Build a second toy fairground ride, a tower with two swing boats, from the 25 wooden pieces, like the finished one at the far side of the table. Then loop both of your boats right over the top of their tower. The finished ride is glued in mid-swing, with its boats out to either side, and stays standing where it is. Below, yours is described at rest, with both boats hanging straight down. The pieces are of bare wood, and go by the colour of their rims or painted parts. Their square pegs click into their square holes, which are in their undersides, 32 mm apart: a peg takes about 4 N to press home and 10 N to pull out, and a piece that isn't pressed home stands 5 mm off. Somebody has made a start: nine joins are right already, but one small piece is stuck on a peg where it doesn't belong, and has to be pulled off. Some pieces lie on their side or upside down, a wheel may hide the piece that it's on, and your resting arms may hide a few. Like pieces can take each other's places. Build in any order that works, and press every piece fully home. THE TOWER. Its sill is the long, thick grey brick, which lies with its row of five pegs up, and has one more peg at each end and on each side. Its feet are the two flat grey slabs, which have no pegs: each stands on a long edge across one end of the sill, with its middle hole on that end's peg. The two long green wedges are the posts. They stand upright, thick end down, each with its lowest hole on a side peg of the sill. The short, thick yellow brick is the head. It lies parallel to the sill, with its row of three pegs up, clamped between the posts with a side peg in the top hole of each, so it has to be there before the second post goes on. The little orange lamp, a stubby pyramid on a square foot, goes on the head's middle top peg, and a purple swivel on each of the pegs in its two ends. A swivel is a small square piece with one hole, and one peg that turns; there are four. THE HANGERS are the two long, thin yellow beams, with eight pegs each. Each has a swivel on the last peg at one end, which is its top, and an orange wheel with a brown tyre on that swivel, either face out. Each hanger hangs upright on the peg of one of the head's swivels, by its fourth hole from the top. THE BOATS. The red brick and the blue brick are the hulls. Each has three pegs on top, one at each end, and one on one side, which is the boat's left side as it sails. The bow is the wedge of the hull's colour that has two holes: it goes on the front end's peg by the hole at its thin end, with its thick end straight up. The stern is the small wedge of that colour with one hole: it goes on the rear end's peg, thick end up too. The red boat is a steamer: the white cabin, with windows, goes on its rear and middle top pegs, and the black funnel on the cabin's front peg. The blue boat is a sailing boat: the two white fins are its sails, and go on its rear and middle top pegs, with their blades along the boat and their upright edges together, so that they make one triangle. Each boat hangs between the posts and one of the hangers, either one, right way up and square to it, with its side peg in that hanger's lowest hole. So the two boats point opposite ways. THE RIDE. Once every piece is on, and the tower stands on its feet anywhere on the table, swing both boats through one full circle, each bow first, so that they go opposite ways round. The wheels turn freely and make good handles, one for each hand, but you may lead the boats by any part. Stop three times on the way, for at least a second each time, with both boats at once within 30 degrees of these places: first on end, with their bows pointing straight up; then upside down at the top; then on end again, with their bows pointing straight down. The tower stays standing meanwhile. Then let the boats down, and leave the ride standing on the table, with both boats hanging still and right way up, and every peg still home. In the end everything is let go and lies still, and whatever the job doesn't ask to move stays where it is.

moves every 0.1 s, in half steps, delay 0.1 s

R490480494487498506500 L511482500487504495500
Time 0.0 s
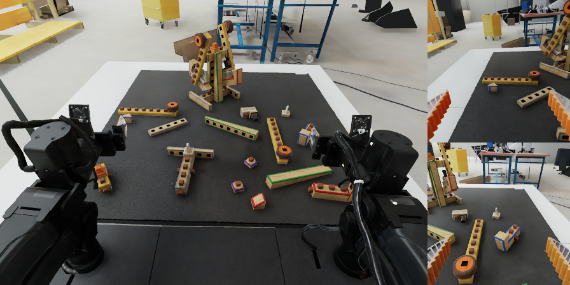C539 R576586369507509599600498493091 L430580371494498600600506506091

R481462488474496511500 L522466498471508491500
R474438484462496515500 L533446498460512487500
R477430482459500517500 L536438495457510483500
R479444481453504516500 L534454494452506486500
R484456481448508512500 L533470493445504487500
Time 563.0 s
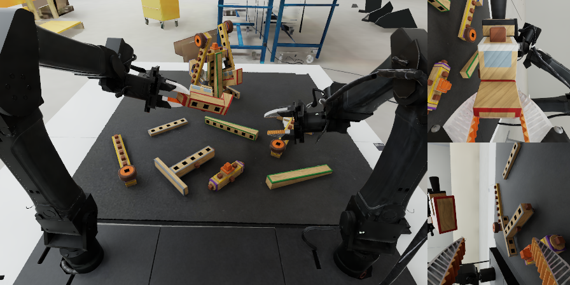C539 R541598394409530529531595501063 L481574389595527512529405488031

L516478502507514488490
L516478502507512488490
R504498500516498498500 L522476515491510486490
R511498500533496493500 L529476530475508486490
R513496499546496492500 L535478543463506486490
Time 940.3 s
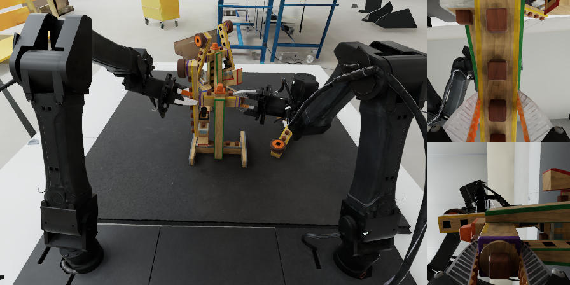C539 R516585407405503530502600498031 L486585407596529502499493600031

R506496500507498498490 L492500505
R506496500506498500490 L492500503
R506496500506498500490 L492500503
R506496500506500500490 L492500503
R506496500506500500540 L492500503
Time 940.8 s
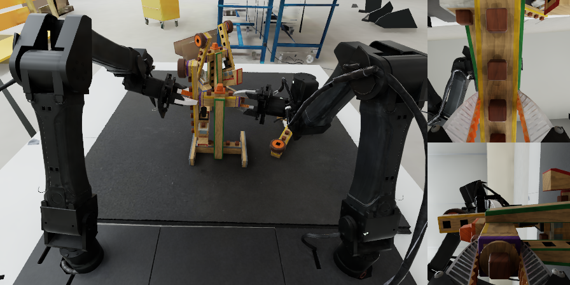C539 R516584407405503530502600498031 L486585407596529503499493600031

R506496500506498500540 L492500505
R504496495506496500537 L494500504
R491496484504490500513 L506500496
R486496480504488500507 L516500493
R486496480504488501500 L516502493
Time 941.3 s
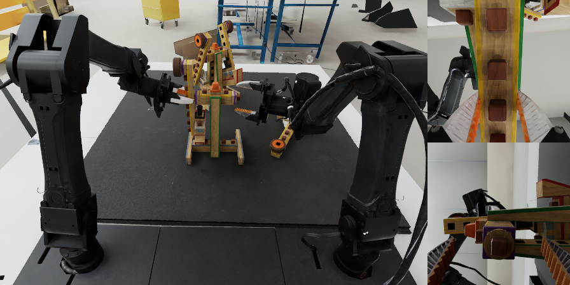C539 R519585409407503535503600499081 L483584408596529506496493600031

R486494480504488501500 L516500491
R486494480502486501500 L516500491
R487494478502486501500 L516500491
R485494477502486501500 L516500493
R485494477504486501500 L516500493
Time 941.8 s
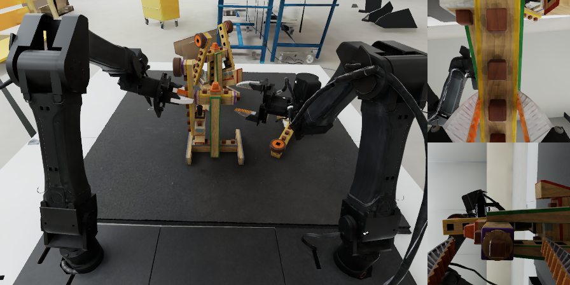C539 R519585410407503536503600499082 L483584408596529506496493600031

R485492477504486501500 L516502493
R509490478501488503500 L516502493
R535488477497492501500 L516500493
R541462511497504497500 L516500493
R532436540494514493500 L516500493
R512410558496520488500 L516500493
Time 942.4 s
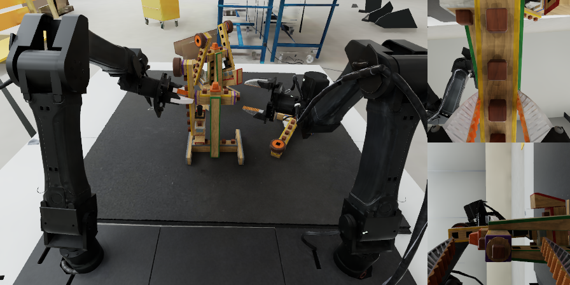C539 R527583414410505543504600497082 L483584408596529506496493600031

R506402569496528481500 L516500493
R508416557490532477500 L511502494
R509432544485532473500 L511500494
R508452523480530469500 L510502495
R511464511479528466500 L508502497
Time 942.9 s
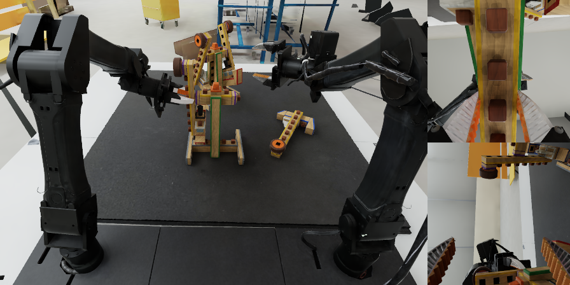C539 R533563429425515564516599495082 L483584408596528505497493600031

R515486495476526463500 L508502497
R517498489476524461500 L508502497
R520520482475520458500 L508502497
R519532479475516458500 L508502497
R519548477475512458500 L508502497
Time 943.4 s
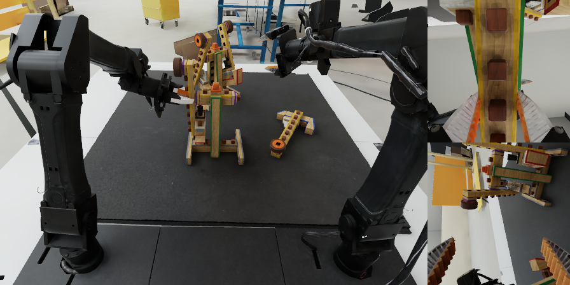C539 R541561433449541575537590476082 L483584408596528505497493600031

R519554477475510458500 L508502497
R519566479475508458500 L505502498
R518576481475504458500 L505500498
R515588482473502460500 L505500498
R512598485470500461500 L505500498
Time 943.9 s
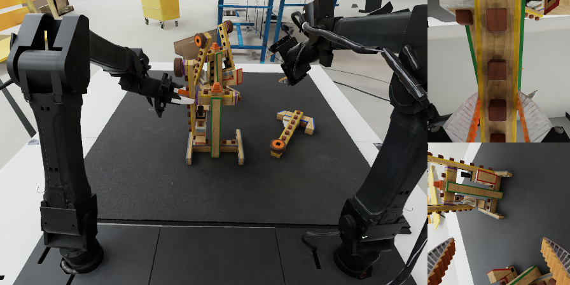C539 R550571430474564572557571458082 L483584408596528505497493600031

R500580489476496474500 L505502498
R501576487478494474500 L505502498
R503576486478494474500 L503502499
R496566488481494478500 L503502499
R498578484477494476500
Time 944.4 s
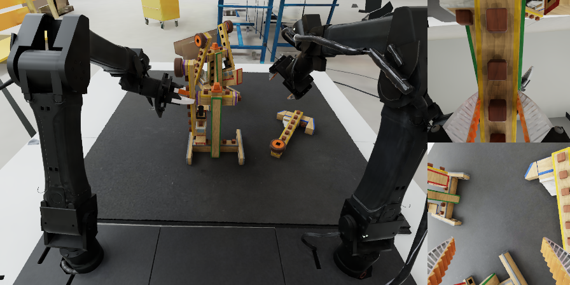C539 R557586427493579561569549446082 L484584408596528505497493600031

R501582481476492474500
R496570483478492479500
R500576477474492477500
R504582472471490474500
R511588466469490469500
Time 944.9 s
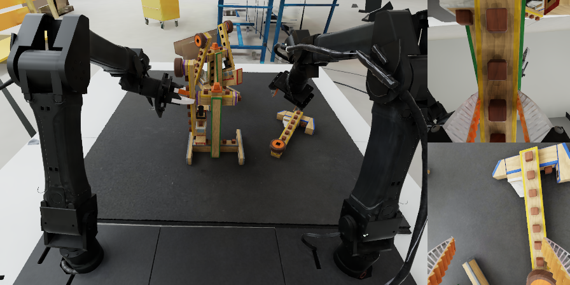C539 R562598425508586551576528441082 L484584408596528505497493600031

R512590464467490468500
R504572467473490477500
R499568474476490484500
R495564481482492491500
R491564486485492494500
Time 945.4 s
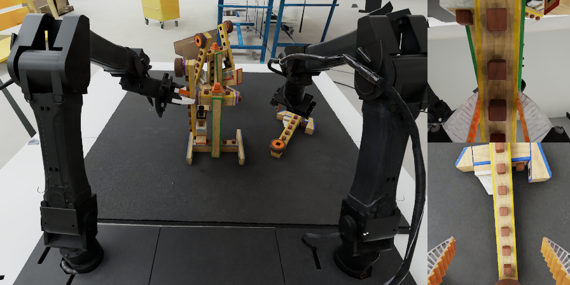C539 R567608421524589539581505441082 L484584408596528504498492600031

R490562488486494497500
R488558487487494499500
R487554491489496500500
R487552491490496503500
R486552492492496503500
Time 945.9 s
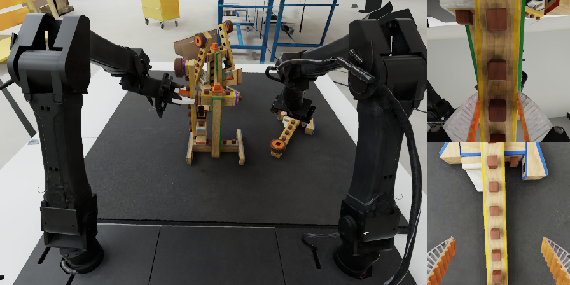C539 R569613421528589535582497442082 L484584408596528504498492600031

R485552494492496503500
R483548494494496504500
R483544494494498504500
R481538493495498507500
R481534495495498507500
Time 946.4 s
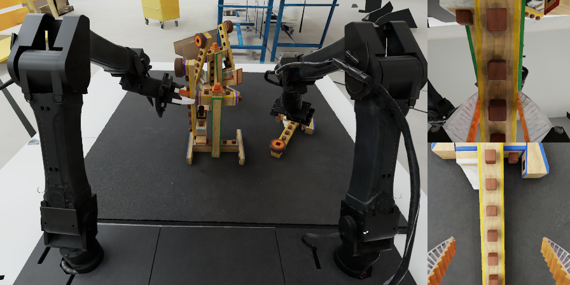C539 R570616420529590534582494443082 L484584408596528504498492600031

R479534494495498507500
R479534492495498507500
R479534494495498507500
R479534494495498507500
R479534494495498507500
R479534494495498507500
R479532494497498507500
R481530493497498507500
R485520494497498507500
R484512498499498508500
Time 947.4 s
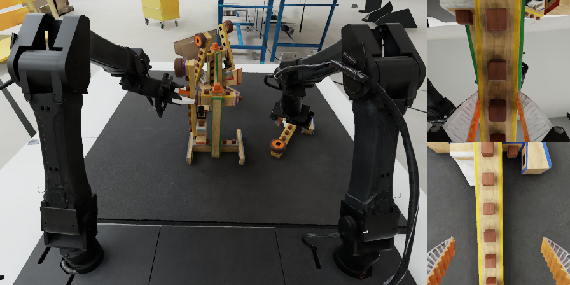C539 R570619420530590532582493444082 L484584408596528504498492600031

R484510498499498508500
R484510498499500508500
R484510498499500508500
R484512498499498508500
R484510498499498508500
R484510498499498508500
R484512496499500508500
R484512496499500508500
R484512496499498508500
R484512496497498507500
R484512496497498507500
R484510496497498507500
R484510496497500507500
R484510496497500507500
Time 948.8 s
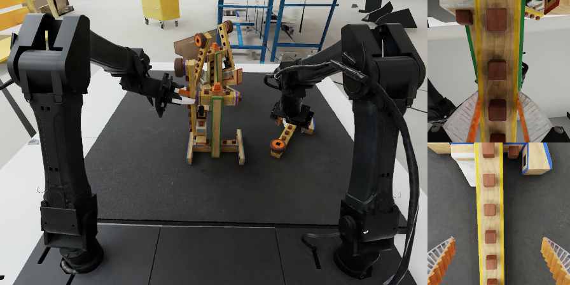C539 R570619420530590533582493443082 L484584408596528504498492600031

R484510496497498507500
R484510496499498508500
R484510496499498508500
R484510496499498508500
R484510496497500507500
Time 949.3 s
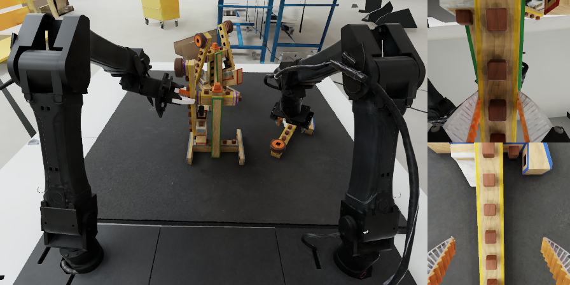C539 R570619420530590533582493443082 L484584408596528504498492600031

R484510496497500507500
R484510496497498507500
R484510496497498507500
R484508496497498507500
R484508496499498508500
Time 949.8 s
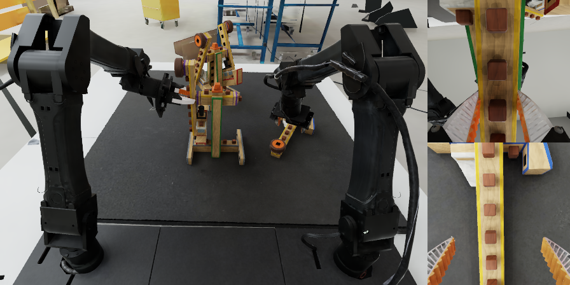C539 R570619420530590533582493443082 L484584408596528504498492600031

R484508496499500508500
R484510496497500507500
R484508496497498507500
R484508496497498507500
R484508496497498507500
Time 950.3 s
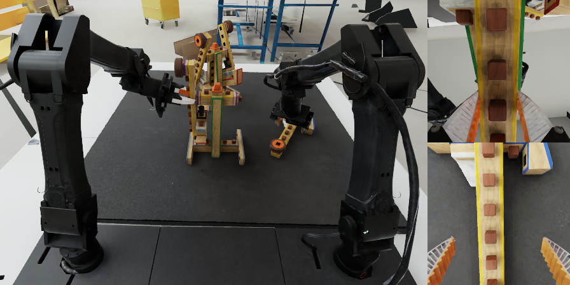C539 R570619420530590533582493443082 L484584408596528504498492600031

R484508496499498508500
R484508496499500508500
R484508496497498507500
R484508496497498507500
R484508496497498507500
R484508496497498507500
R484508496497498507500
R484508496497498507500
R486508497500498506500
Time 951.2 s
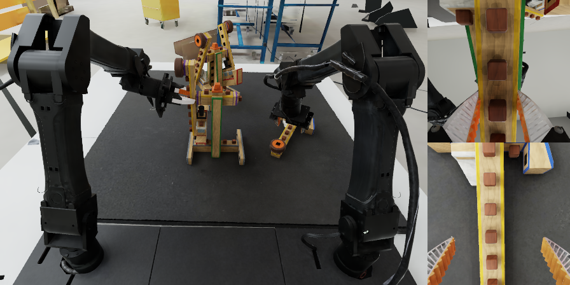C539 R569619420529590532582494444082 L484584408596528504498492600031

R489506496
R493504497
R494502498
R494502500
R494502500
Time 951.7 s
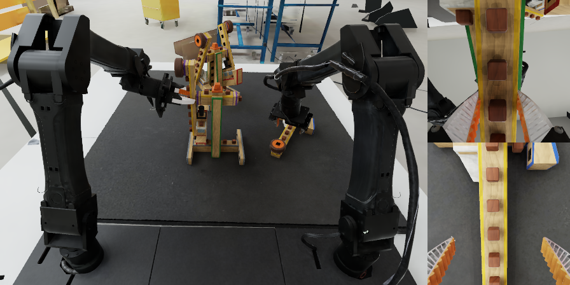C539 R569620420527591532583495444082 L484584408596528504498492600031

R494502500
R494500500
R494502500
R496502499
hold
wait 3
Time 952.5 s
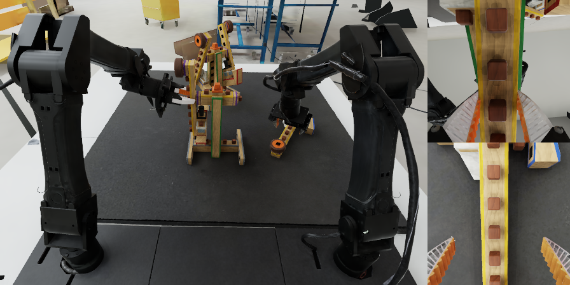C539 R568621420527591532583495445082 L484584408596528504498492600031

hold
R497496501
R499496502
R499496502
R499502504500502500482
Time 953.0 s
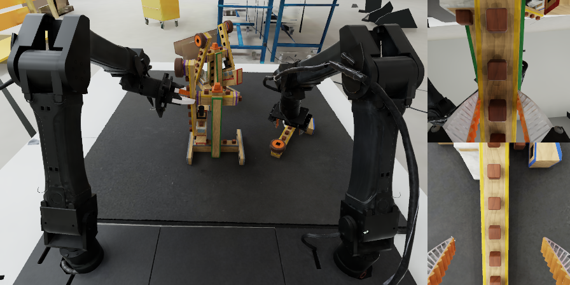C539 R568621420527591532583495445082 L484584408596528504498492600031

R498506506500500500482
R497512507502500501490
R497518507
R500528511
R503534510
